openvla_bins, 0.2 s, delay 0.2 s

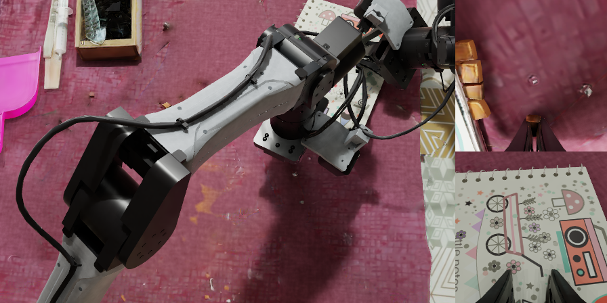R 206 -155 924, -59 -11 80, 51 -82 26, 29. L 90 -10 887, 6 36 93, -48 83 -29, 7. Camera 840, -6 -36 -93

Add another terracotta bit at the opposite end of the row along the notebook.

128 128 128 128 128 128 75 128 128 128 128 128 128 0
